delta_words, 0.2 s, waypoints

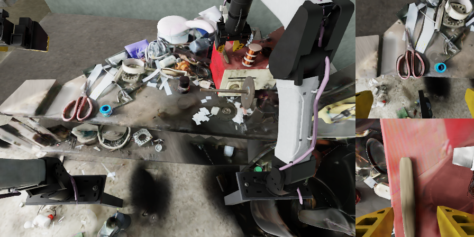R 190 390 540, 6 99 13, 100 -7 6, 44. L -360 253 347, 4 89 45, 100 -3 -3, 94. Camera 547, 1 85 52, 100 -1 0

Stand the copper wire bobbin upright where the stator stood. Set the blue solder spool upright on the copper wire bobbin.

R right 1 up 74 near 10 tipaway 9 tipleft 3 L right 3 down 4 away 1 tipaway 2 cw 2
